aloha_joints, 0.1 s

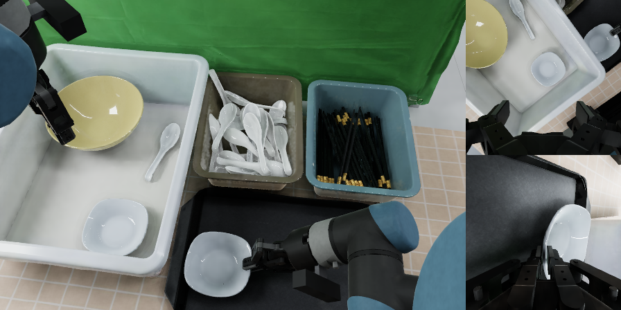R joints -181 -81 153 -158 -46 174, 281 -1 41, -3 69 -72, -5 72 70, 7. L joints -203 -116 111 -85 -91 17, 334 303 351, 0 -2 -100, -64 -77 1, 85. Camera 4 -2 792, 57 8 -82, 14 -99 0
[-3.544, -2.019, 1.935, -1.491, -1.589, 0.292, 1.00, -3.153, -1.420, 2.667, -2.761, -0.804, 3.046, 0.08]

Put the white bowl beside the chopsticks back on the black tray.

[-3.544, -2.019, 1.935, -1.491, -1.589, 0.292, 1.00, -3.150, -1.409, 2.670, -2.771, -0.804, 3.050, 0.26]
